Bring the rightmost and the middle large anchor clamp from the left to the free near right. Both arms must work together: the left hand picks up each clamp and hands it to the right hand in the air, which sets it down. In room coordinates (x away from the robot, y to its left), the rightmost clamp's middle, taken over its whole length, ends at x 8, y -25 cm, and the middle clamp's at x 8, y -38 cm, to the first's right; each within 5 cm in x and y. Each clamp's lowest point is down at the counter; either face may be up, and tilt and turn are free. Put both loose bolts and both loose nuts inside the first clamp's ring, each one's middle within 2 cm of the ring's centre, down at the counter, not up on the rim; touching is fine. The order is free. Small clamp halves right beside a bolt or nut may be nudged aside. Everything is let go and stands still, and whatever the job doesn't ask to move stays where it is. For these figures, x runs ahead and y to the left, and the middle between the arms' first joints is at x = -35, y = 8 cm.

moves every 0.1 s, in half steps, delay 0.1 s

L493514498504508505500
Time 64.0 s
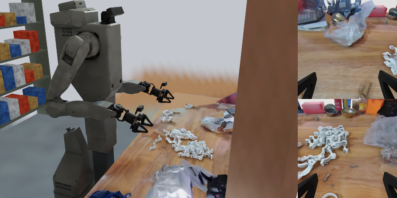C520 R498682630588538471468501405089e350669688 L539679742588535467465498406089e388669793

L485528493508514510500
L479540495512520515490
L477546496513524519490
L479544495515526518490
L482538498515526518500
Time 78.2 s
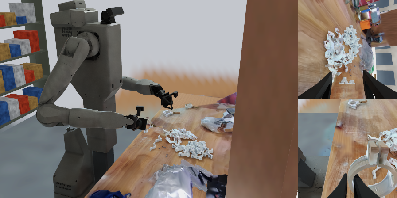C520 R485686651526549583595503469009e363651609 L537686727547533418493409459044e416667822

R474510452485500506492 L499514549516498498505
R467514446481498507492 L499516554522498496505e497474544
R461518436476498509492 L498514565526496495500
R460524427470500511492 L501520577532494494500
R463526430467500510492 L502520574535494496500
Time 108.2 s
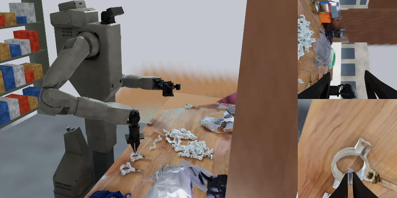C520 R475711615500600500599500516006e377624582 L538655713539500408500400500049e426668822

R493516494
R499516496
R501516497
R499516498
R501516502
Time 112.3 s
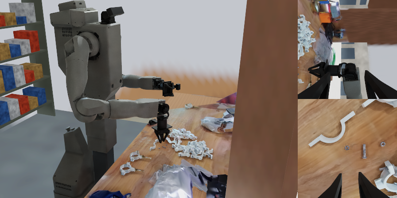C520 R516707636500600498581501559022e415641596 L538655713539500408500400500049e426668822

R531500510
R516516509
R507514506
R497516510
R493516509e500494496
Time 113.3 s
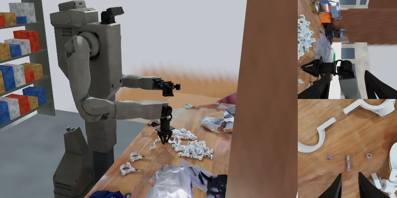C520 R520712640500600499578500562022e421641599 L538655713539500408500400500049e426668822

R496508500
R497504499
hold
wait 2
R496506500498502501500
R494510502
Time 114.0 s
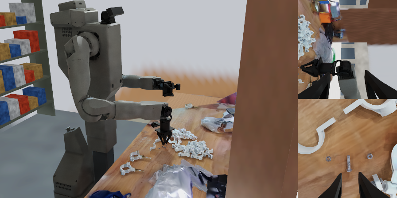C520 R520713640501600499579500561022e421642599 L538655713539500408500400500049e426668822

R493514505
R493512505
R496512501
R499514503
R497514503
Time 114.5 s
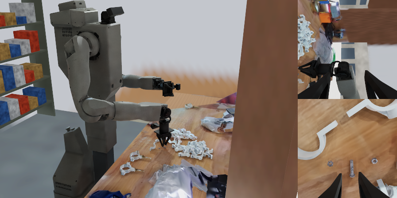C520 R519716640500600498579501561022e420642599 L538655713539500408500400500049e426668822

R498512505
R498512507
R501510504
R500510504
R500510504
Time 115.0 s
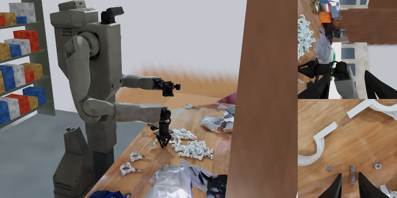C520 R518718640500600498580501560022e420643600 L538655713539500408500400500049e426668822

R500510504
R500510504
R500500500
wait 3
R500502500500500500477
R500502500500500500477
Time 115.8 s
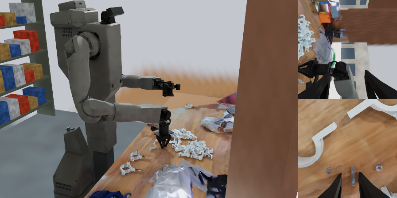C520 R518719640500600498580501561016e420643600 L538655713539500408500400500049e426668822

R501502502500500500490
R501502502500500500494
R501502502500500500494
R501500502500500500494
R501472497
R504444492
R485422482500506500494
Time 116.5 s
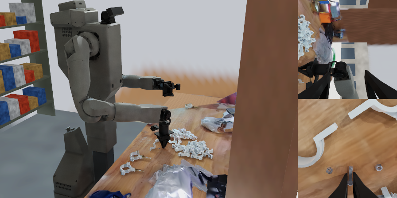C520 R518718641499600499579501561007e419642599 L538655713539500408500400500049e426668822

R474414465499514496494
R449446449497518499494
R433482446496514501494
R431504457498510505494
R428506463500512504494
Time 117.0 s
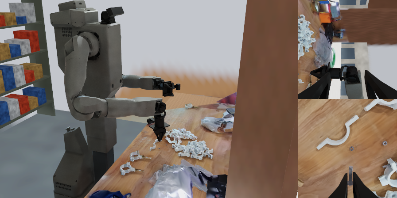C520 R510705634501600499585500553007e410636591 L538655713539500408500400500049e426668822

R434498460498516501494
R440494460498514501494
R436498453498518501494
R433498457500522500494
R437498462499520503494
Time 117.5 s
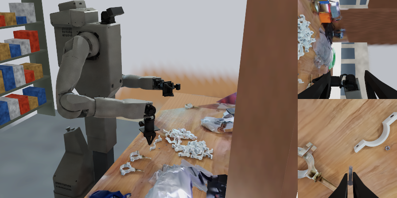C520 R495706626501600499591499541007e396630586 L538655713539500408500400500049e426668822

R438502459497524503494
R444500463498530501494
R446516469501524502494
R451530471500514504494
R464532477499510503494
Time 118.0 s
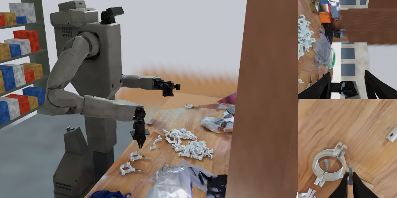C520 R482708618501600499598499522007e384624582 L538655713539500408500400500049e426668822

R473524484498508501494
R479516491
R488514492
R495514493
R497516497
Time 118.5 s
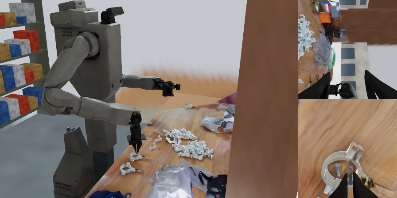C520 R478713615501600499599499517007e381623582 L538655713539500408500400500049e426668822

R496516500
R496516501
R500514504
R500510504
R499504503
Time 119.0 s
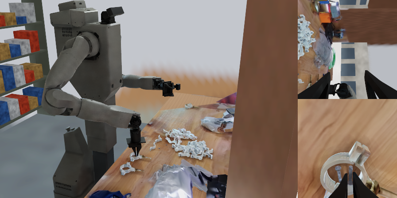C520 R478717614501600498599500517007e381624582 L538655713539500408500400500049e426668822

hold
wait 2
R498500501501500502514
R499500503501500502505
hold
hold
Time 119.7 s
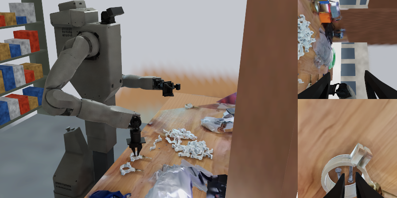C520 R478717614500600498599500517013e381624582 L538655713539500408500400500049e426668822

hold
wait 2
R501470497
R501442497
R532430516
R562432522
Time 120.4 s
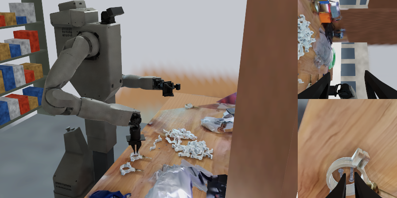C520 R477712616498600500598502517011e382624582 L538655713539500408500400500049e426668822

R580458537499500496511
R580484555502500495511
R573498554503500497507
R543504535
R546500532
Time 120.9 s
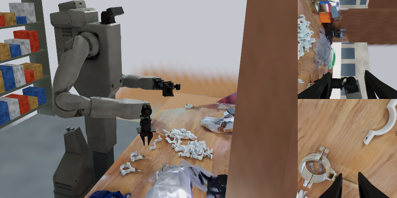C520 R493705624500600499599500517022e394630585 L538655713539500408500400500049e426668822

R556498535
R570498538
R554496537
R549498539
R554500537
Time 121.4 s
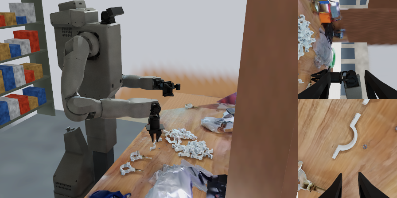C520 R505705633500600500599500517022e406637591 L538655713539500408500400500049e426668822

R563502538
R554494537
R551496541
R551506534e559502521
R552510532e562498522
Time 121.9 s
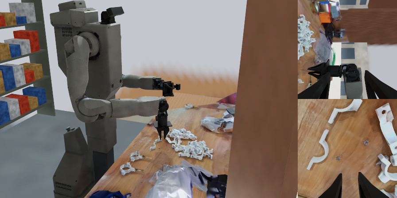C520 R517706640500600499599500517022e418642598 L538655713539500408500400500049e426668822

R554500531
R542490521
R522506513
R510520509
R503520501e510494498
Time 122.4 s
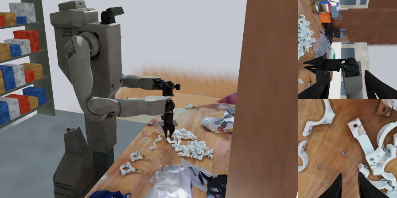C520 R525707646500600499599500517022e427642602 L538655713539500408500400500049e426668822

R493518505e505492496
R493512505
R503506501
R499510503
R497512503
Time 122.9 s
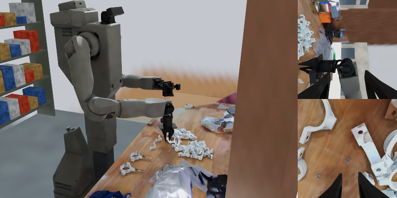C520 R524711647500600499599501517022e427642602 L538655713539500408500400500049e426668822

R493516503
R493516503
R496510500e503496497
R497506499e505494496
hold
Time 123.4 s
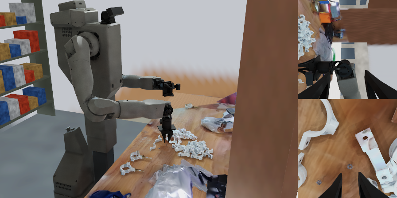C520 R522714649499600499599501517022e426643602 L538655713539500408500400500049e426668822

R507494495
R505496496
R504498499
R503498497
hold
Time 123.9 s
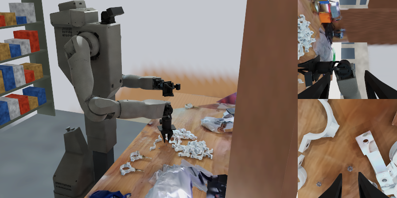C520 R523714649500600499598500517022e427642602 L538655713539500408500400500049e426668822

hold
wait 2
R499506498
R499512498
R497514499
R498514501
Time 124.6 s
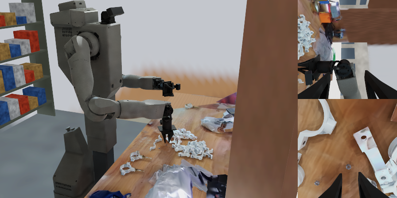C520 R523714648500600499599500516022e427642602 L538655713539500408500400500049e426668822

R497516503
R495518504
R495516504
R495516504
R497516503
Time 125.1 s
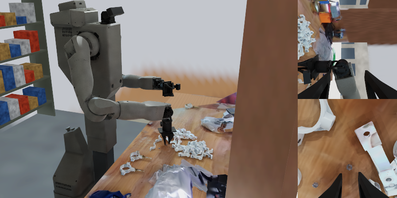C520 R523717646501600499599500516022e426643602 L538655713539500408500400500049e426668822

R496516506
R495514510
R495514510
R496514508
R496514508
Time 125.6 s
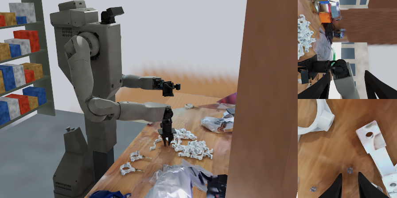C520 R523719646501600499599500516022e426643602 L538655713539500408500400500049e426668822

R496514508
R500500500
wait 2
R497504503
R497504510
R497502514
R496502518
R496502523
R496502523
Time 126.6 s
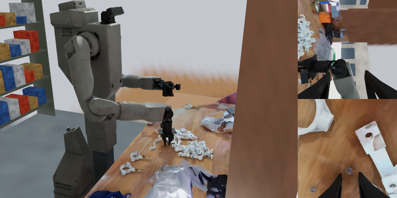C520 R523719646500600498599500516022e426643603 L538655713539500408500400500049e426668822

R496500518
R496502512
R496502508
R496502508
R496500508
R496502506
R498502505
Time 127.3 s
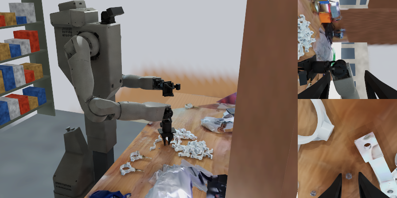C520 R523719648501600498599500516022e427644603 L538655713539500408500400500049e426668822

hold
hold
R499500503500500500477
R499500503500500500477
R503500501500500500490
R502500499500500500494
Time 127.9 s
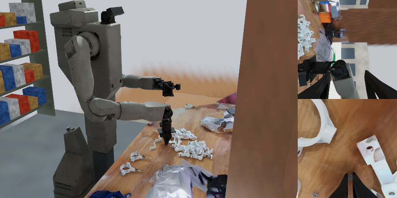C520 R523719649500600498599501516006e427644603 L538655713539500408500400500049e426668822

R503500501500500500494
R502500499500500500494
R502470493
R504442488
R483424472
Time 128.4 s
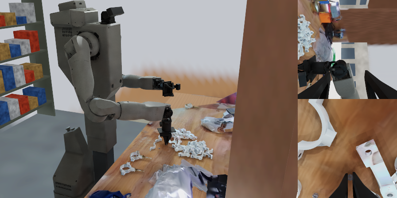C520 R522717651499600500598501517006e426643603 L538655713539500408500400500049e426668822

R469418450
R445450433
R436484432
R433502442
R429504447
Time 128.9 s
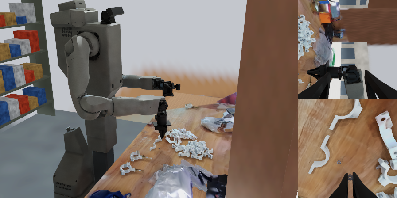C520 R513705642501600499599500517006e417636593 L538655713539500408500400500049e426668822

R435500445
R440496441
R437496440
R434496443
R435498445
